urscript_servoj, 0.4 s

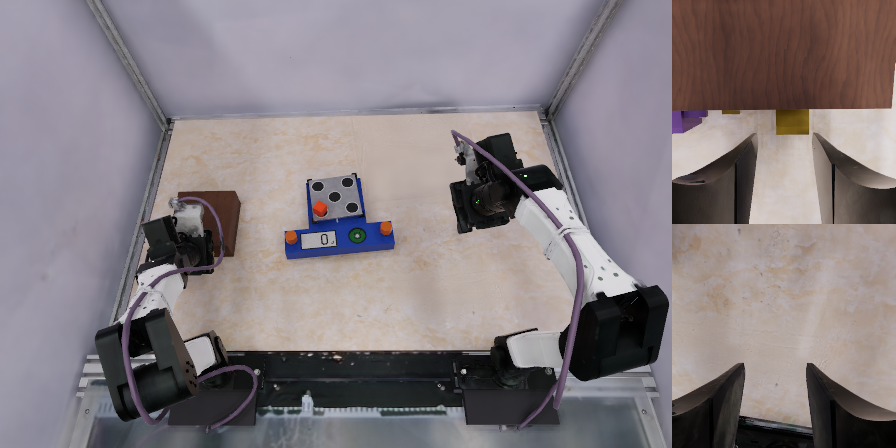R joints 13 76 67 -57 1 1, 275 -244 170, 40 9 -91, 22 -98 0, 44. L joints 20 66 26 -12 12 16, 258 373 48, 64 1 -77, 0 -100 -1, 40. Camera -169 10 967, 49 4 -87, 0 -100 -4
servoj([0.2343, 1.3187, 1.1746, -0.9892, 0.0172, 0.0133]) # right
rq_move(128) # right
servoj([0.3460, 1.1433, 0.4579, -0.2106, 0.2166, 0.2814]) # left
rq_move(138) # left

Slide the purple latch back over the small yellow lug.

rq_move(127) # right
servoj([0.6922, 1.2132, 0.6131, -0.4581, 0.5026, 0.6980]) # left
